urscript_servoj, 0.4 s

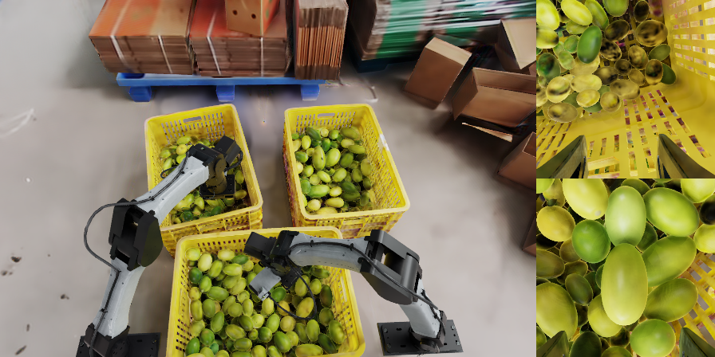R joints 64 126 88 -49 4 -71, 192 -32 192, 7 1 -100, 71 70 6, 67. L joints -33 135 123 -71 -2 -32, 417 138 277, 13 -4 -99, -1 -100 4, 45. Camera -94 27 1163, 54 -4 -84, -4 -100 2
servoj([1.1166, 2.1906, 1.5307, -0.8622, 0.0620, -1.2393]) # right
rq_move(81) # right
servoj([-0.5731, 2.3608, 2.1549, -1.2327, -0.0362, -0.5635]) # left
rq_move(139) # left

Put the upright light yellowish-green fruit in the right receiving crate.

servoj([1.1197, 2.2345, 1.5277, -0.8231, 0.0857, -1.1821]) # right
rq_move(80) # right
rq_move(142) # left
